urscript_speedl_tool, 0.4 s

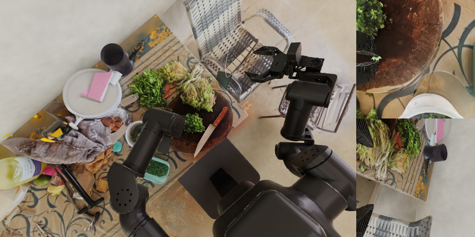R 295 751 297, -75 56 34, 43 2 90, 95. L -27 944 21, 1 100 0, -95 0 32, 8. Camera 1027, 0 100 6, 100 0 0

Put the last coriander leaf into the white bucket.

speedl(in_tool([0.000, 0.000, 0.000, 0.00, 0.00, 0.00]), a=5) # right
rq_move(0) # right
speedl(in_tool([-0.001, 0.000, -0.001, 0.00, 0.00, 0.00]), a=5) # left
rq_move(240) # left
